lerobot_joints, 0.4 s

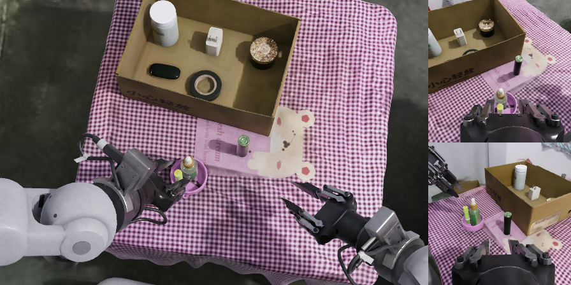R joints -57 33 -17 97 31 -2 -21, 392 -115 117, 41 71 -57, 86 -50 0, 31. L joints 17 -38 63 -117 -81 20 -44, 386 77 128, 51 -29 -81, -50 -87 -1, 38. Camera 125 -39 1172, 30 6 -95, 20 -98 0
{"right_j1.pos": -56.6, "right_j2.pos": 32.7, "right_j3.pos": -17.1, "right_j4.pos": 96.8, "right_j5.pos": 31.1, "right_j6.pos": -1.9, "right_j7.pos": -21.0, "right_grip.pos": 36, "left_j1.pos": 17.2, "left_j2.pos": -38.4, "left_j3.pos": 63.2, "left_j4.pos": -117.0, "left_j5.pos": -80.9, "left_j6.pos": 19.8, "left_j7.pos": -44.5, "left_grip.pos": 43}

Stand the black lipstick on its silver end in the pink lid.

{"right_j1.pos": -56.6, "right_j2.pos": 32.7, "right_j3.pos": -17.1, "right_j4.pos": 96.8, "right_j5.pos": 31.1, "right_j6.pos": -1.9, "right_j7.pos": -21.0, "right_grip.pos": 37, "left_j1.pos": 16.0, "left_j2.pos": -50.7, "left_j3.pos": 61.7, "left_j4.pos": -106.4, "left_j5.pos": -81.3, "left_j6.pos": 19.5, "left_j7.pos": -44.9, "left_grip.pos": 44}
